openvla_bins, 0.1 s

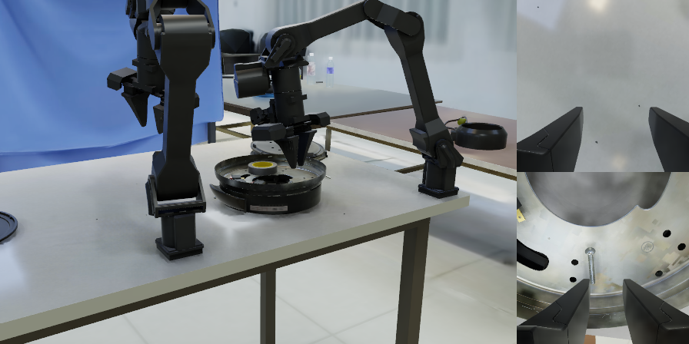R 79 -21 1126, 14 97 19, 68 -23 69, 20. L -210 -94 1083, -10 85 51, 84 35 -41, 40. Camera 385, 0 -96 -28

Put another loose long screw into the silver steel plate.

132 113 138 127 140 134 58 128 128 128 128 128 128 118
